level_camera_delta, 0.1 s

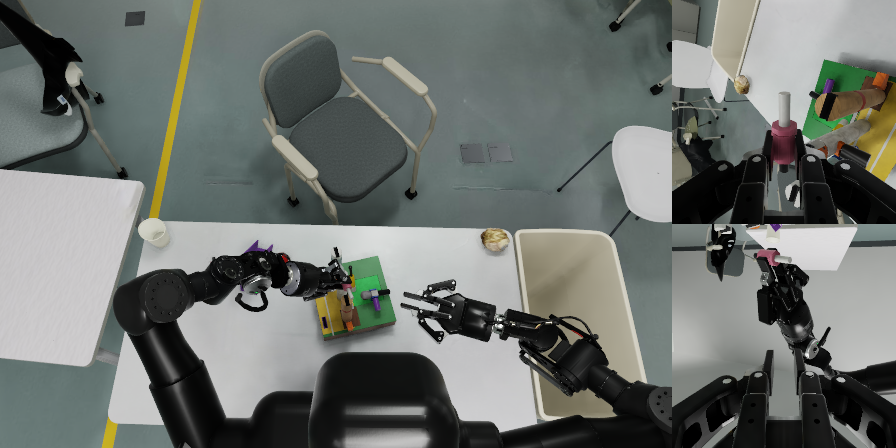R 147 954 250, -94 16 32, -31 6 -95, 21. L 16 1067 324, 69 70 16, -62 69 -37, 20. Camera 1372, 0 91 41, 100 0 0

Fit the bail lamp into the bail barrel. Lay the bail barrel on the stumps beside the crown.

R500500500500500500501 L500512503508507502480
